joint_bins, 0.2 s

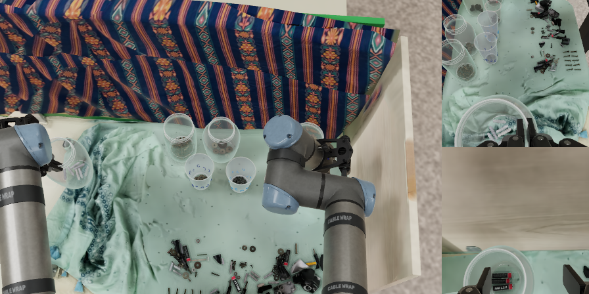R joints 84 -82 107 -119 -121 83, 523 -281 201, 0 -52 -85, -100 0 0, 76. L joints 107 -87 85 -78 -120 110, 447 358 364, 0 -52 -85, -100 0 0, 7. Camera 72 -32 1459, 38 3 -92, 8 -100 0

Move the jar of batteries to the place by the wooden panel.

128 128 128 128 128 128 255 128 128 128 128 128 128 0
